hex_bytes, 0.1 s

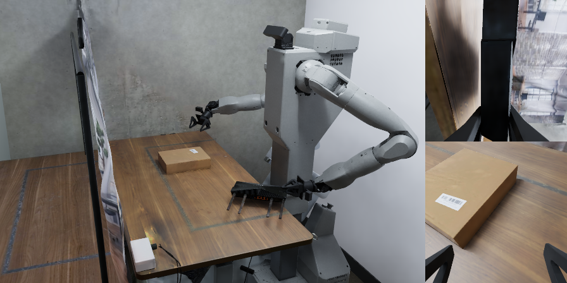R -108 758 2322, -54 48 -69, -79 0 61, 88. L 346 855 1659, -97 0 -25, 1 -100 -1, 24. Camera 908, 0 34 94, 100 0 0

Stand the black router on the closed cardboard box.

80080080080080080002773A8658A080F7617F5FFF
